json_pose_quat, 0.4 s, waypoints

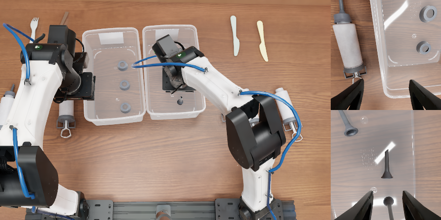R 389 -50 60, 23 -9 -97, -2 -100 9, 38. L 317 237 143, 6 -6 -100, 1 -100 6, 56. Camera 22 35 892, 32 -4 -95, -1 -100 4
{"right": {"position": [0.389, -0.050, 0.060], "rotation": [0.045, 0.992, -0.007, 0.114], "gripper": 0.038}, "left": {"position": [0.317, 0.237, 0.143], "rotation": [0.032, 0.999, 0.004, 0.030], "gripper": 0.056}}

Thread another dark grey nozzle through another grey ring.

{"right": {"gripper": 0.037}, "left": {"position": [0.318, 0.188, 0.127], "rotation": [0.021, 0.999, 0.028, 0.022], "gripper": 0.054}}
